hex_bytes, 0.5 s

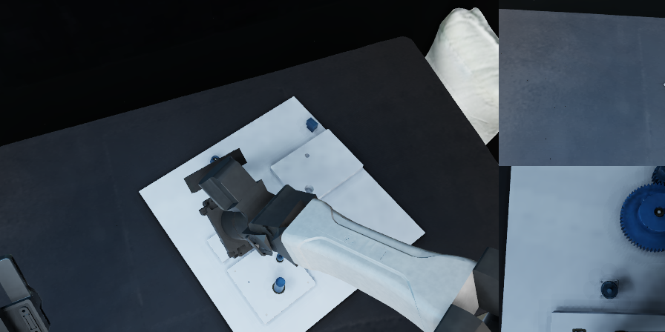R -24 713 220, -37 87 32, 79 13 59, 6. L -294 547 79, -27 69 67, 92 -1 38, 74. Camera 755, 1 89 46, 100 -1 0

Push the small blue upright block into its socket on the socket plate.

8077E78217477517B2FFF800800800800800800009
